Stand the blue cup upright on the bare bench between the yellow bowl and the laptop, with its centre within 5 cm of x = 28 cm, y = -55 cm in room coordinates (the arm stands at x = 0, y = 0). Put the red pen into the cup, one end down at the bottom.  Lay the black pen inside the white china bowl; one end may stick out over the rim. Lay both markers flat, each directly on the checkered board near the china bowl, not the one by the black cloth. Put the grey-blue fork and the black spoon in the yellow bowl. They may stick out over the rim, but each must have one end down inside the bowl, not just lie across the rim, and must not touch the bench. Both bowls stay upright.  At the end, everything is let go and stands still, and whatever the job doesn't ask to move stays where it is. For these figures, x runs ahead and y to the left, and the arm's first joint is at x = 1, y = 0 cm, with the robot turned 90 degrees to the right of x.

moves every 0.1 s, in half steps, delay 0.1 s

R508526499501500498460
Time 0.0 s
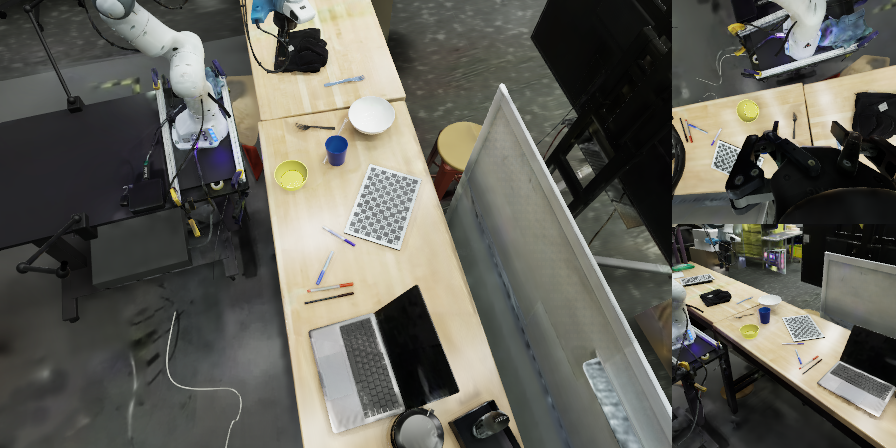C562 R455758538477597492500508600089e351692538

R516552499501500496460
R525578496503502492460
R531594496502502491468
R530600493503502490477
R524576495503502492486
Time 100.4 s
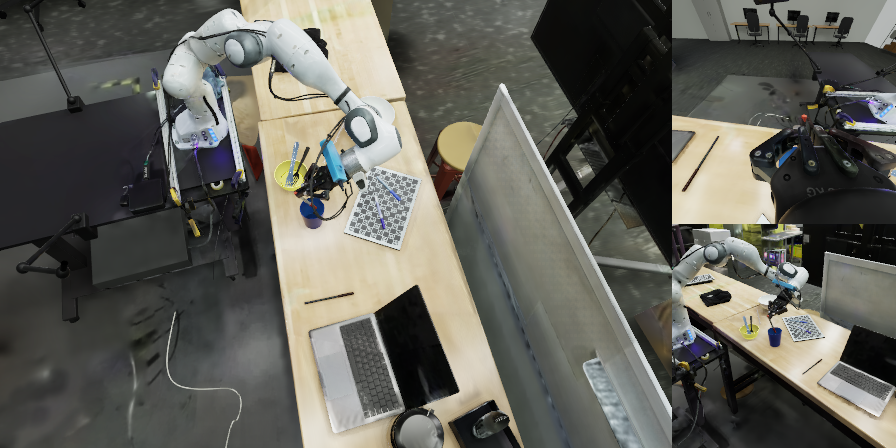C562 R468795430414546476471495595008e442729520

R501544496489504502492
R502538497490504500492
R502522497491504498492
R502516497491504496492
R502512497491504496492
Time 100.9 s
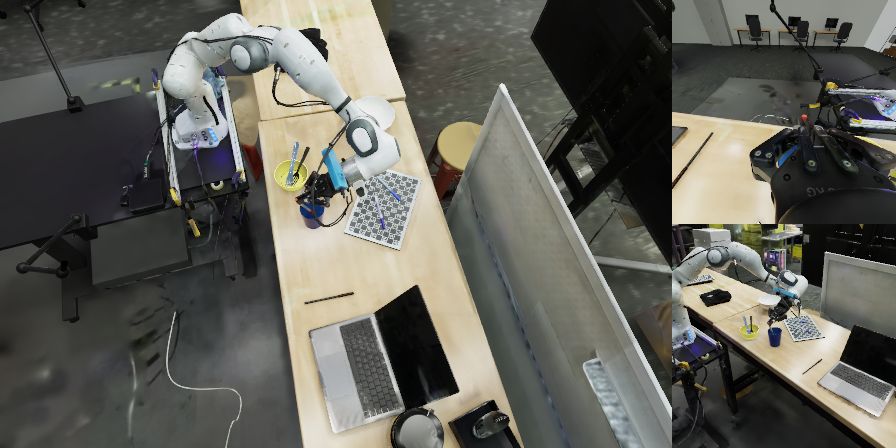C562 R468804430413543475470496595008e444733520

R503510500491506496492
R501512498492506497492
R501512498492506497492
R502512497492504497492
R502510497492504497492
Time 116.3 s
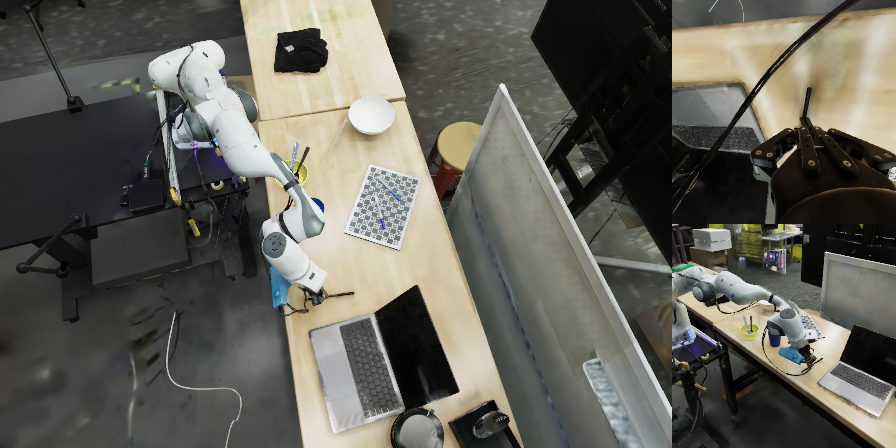C562 R490840364534594491486515598005e415752475

R511400608502494511494
R503420615502494511494
R490446590500498510494
R485456586500498510494
R483458585499498512494
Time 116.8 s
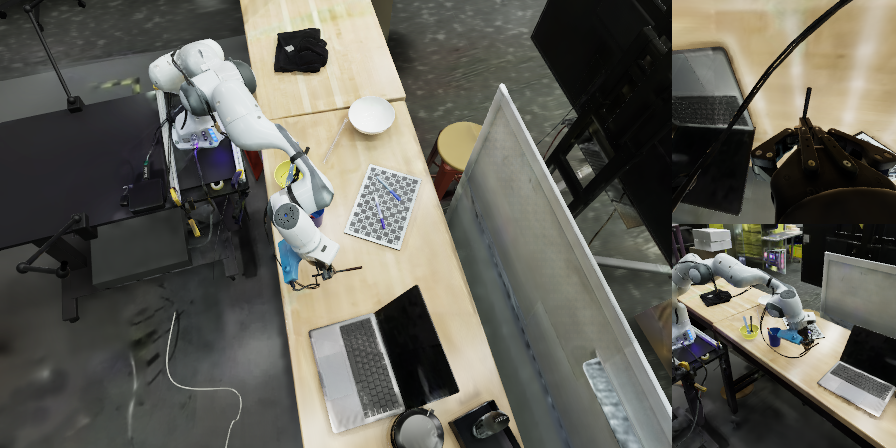C562 R496827380531595494480513597005e417734483

R487452590497498510494
R490454573496500509494
R491450576496498509494
R490448580496498509494
R492446587496498509494
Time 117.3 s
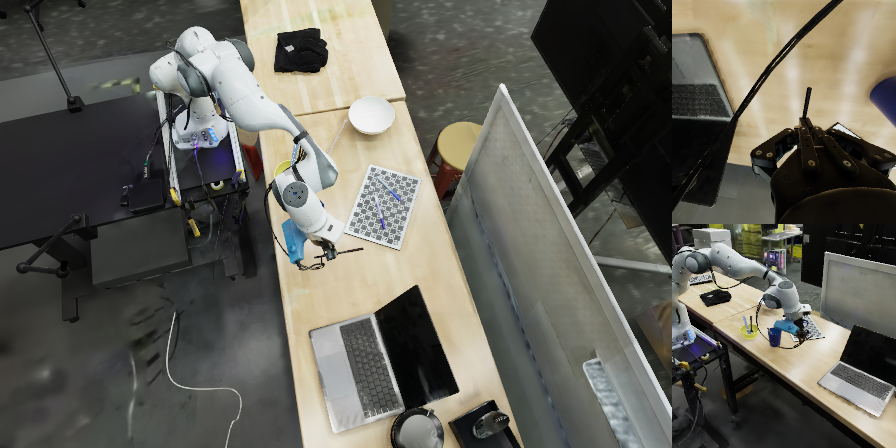C562 R498823394526596496476511597005e417723491

R490452570497500508494
R492450574497498508494
R492450577496498509494
R493450585496498509494
R493454570495500506494
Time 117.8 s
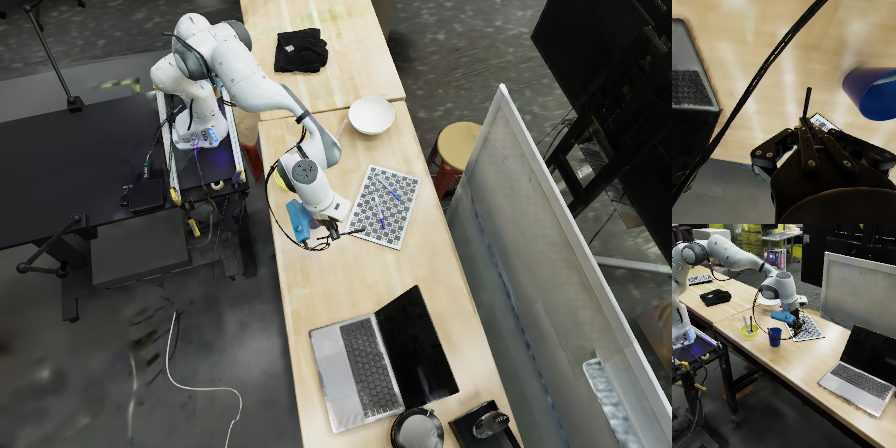C562 R500818408522598497473509596005e416714499

R493456575495498506494
R492458577495498506494
R495460586496498509494
R494464568495498506494
R496466572495498506494
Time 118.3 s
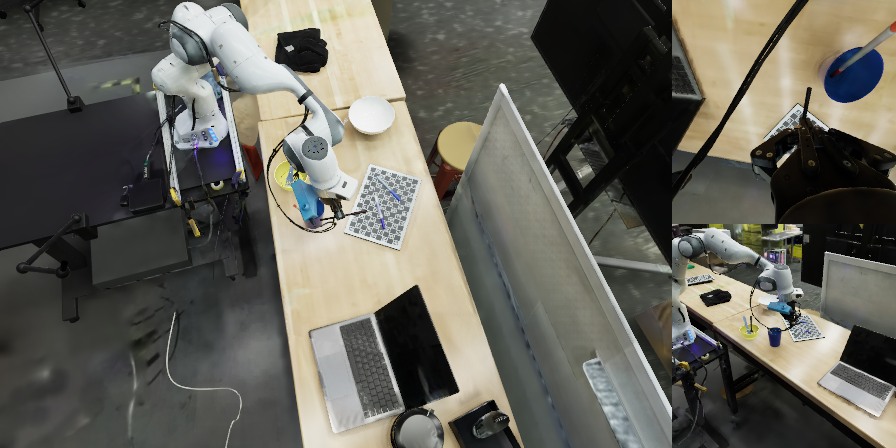C562 R502814423517598497469508595005e414708507

R495468576495498506494
R496468585497498508494
R495470569495500506494
R496470572495498506494
R495470576497498508494
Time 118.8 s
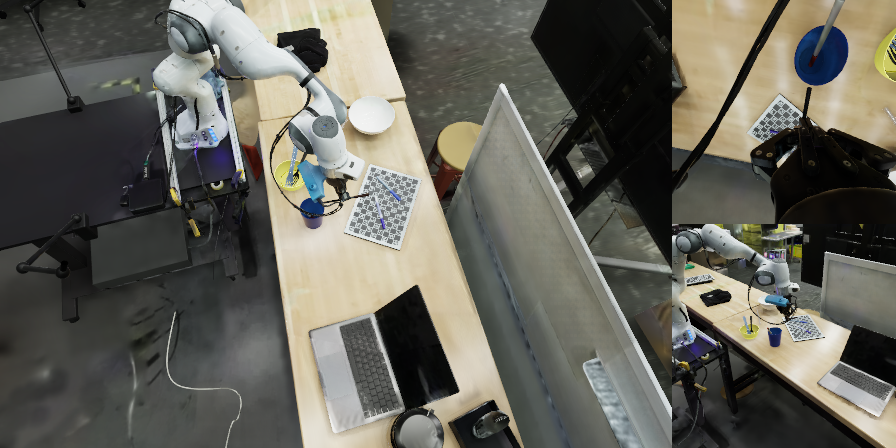C562 R505812438513599497466507594005e413704514

R498472586497498508494
R496472572498498506494
R495472576498498506494
R495470579498498509494
R495470589498498509494
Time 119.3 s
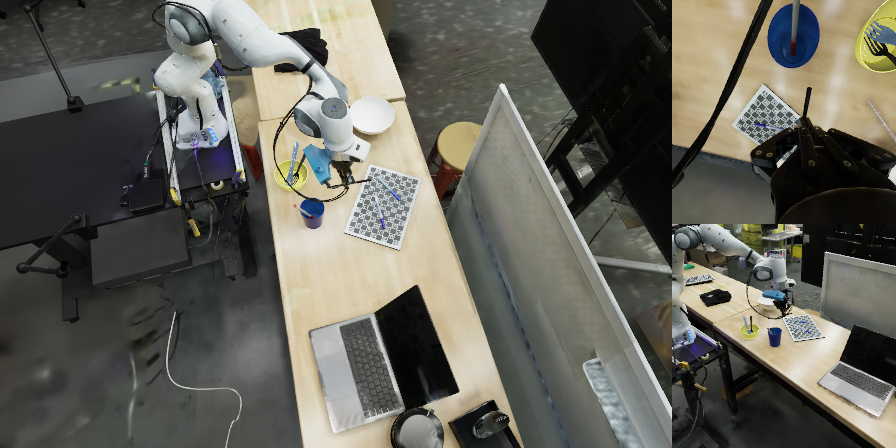C562 R507811452509600496462507592005e412701520

R496470575498498509494
R497470578497498508494
R497470578497498508494
R498472586498498509494
R496472572500498507494
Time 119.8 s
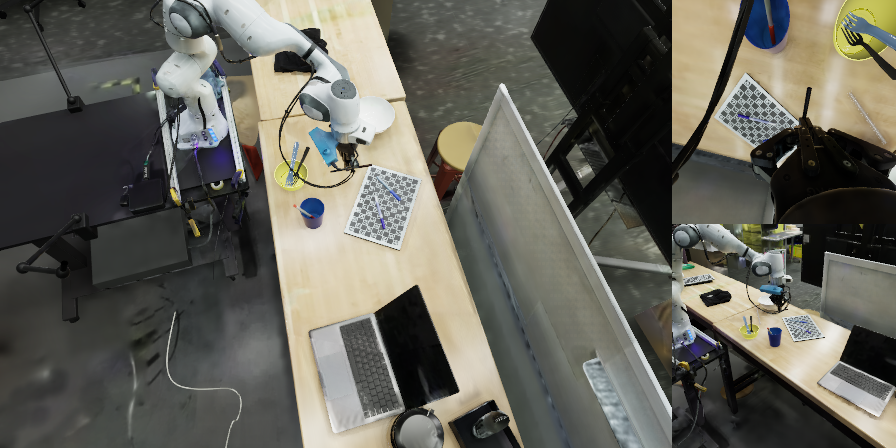C562 R510810467504600496459506591005e411699524

R497472573497498508494
R496472575497498508494
R499470584496498509494
R497472570497498508494
R499470572497498508494
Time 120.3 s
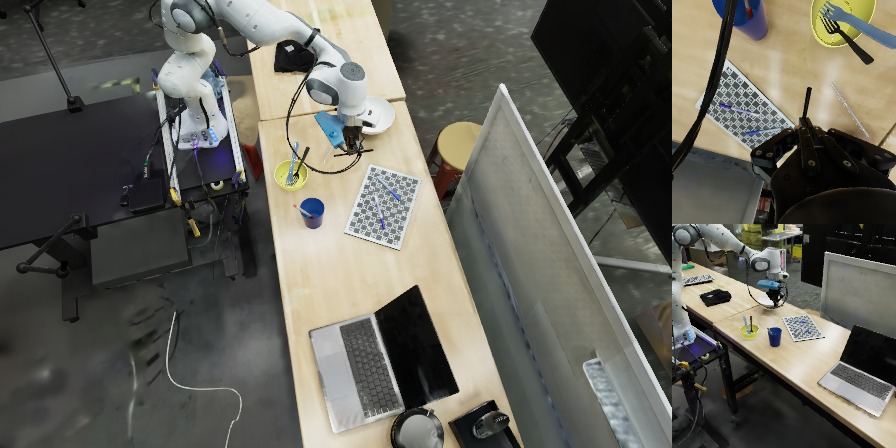C562 R512809482500600495456504590005e410697529

R497472573497498508494
R499472582496498509494
R498472566497498508494
R501472568497498508494
R503470570497498508494
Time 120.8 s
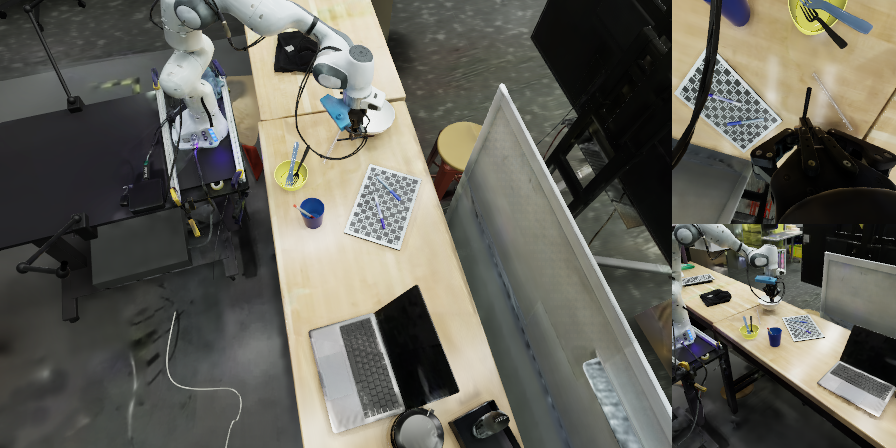C562 R514808497495600495453502588005e410697532

R504468578496498509494
R506468562495498506494
R509470564495498506494
R509474567495498506494
R512476577496498509494
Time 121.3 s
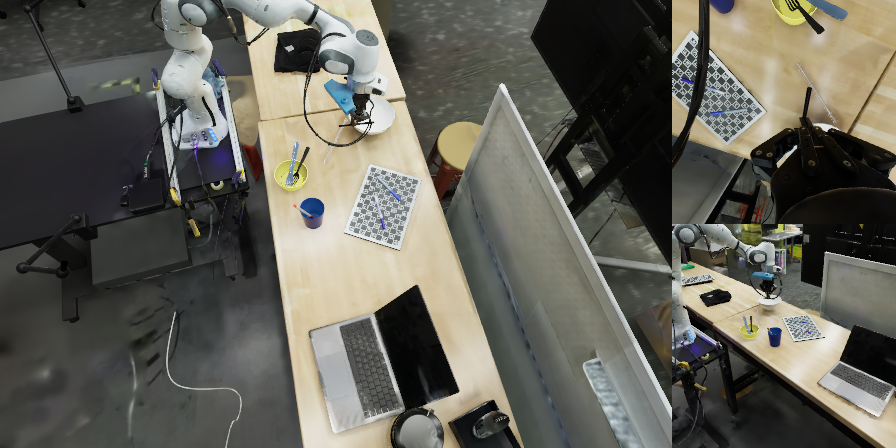C562 R516807512492599494450501587005e411697535

R510478560494500508494
R513500555495500506494
R515522549495500506494
R516534542497500508494
R518548529496500505494
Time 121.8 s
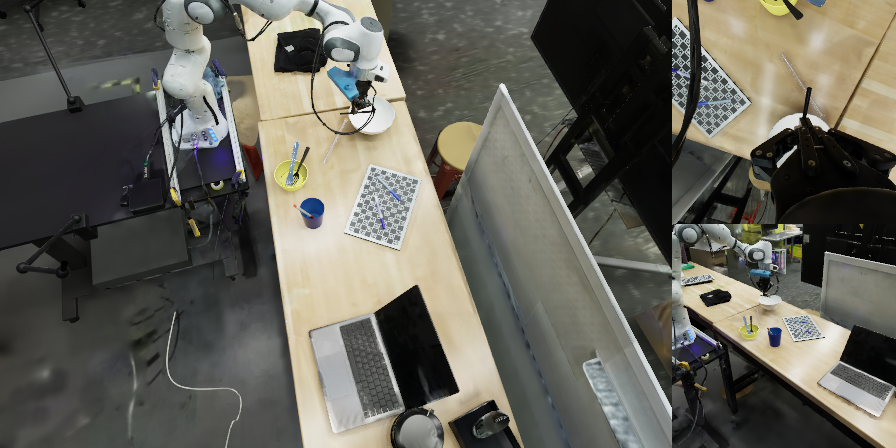C562 R516809525488599493448500585005e413697538

R522550511
R524548501
R525540494
R522522494
R525514496
